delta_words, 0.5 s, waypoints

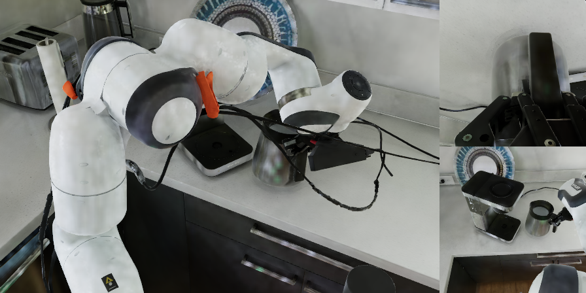R 201 759 915, -19 88 44, -94 -4 -33, 30. Camera 909, 0 63 78, 100 0 0

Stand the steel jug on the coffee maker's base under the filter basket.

R right 1 up 20 away 11 tipaway 2 ccw 3 tipright 1 close 30
